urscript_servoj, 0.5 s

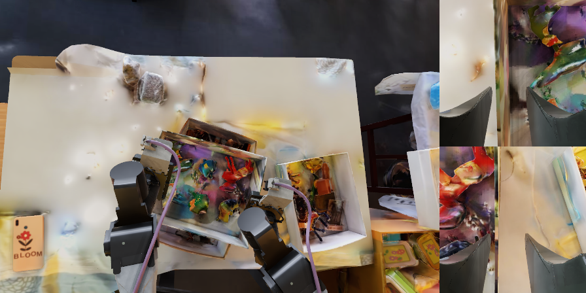R joints 47 112 104 -53 30 38, 361 58 178, 66 -3 -75, 0 -100 4, 39. L joints 20 91 78 -39 14 18, 384 341 175, 63 -2 -77, -5 -100 -1, 39. Camera 385 284 863, 15 -14 -98, 20 -97 17
servoj([0.8133, 1.9537, 1.8111, -0.9191, 0.5230, 0.6619]) # right
rq_move(140) # right
servoj([0.3517, 1.5940, 1.3580, -0.6840, 0.2409, 0.3197]) # left
rq_move(141) # left

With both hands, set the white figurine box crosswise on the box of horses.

servoj([0.8007, 2.0318, 2.1821, -1.1953, 0.4925, 0.6991]) # right
rq_move(142) # right
servoj([0.3514, 1.6366, 1.6693, -0.9474, 0.2398, 0.2819]) # left
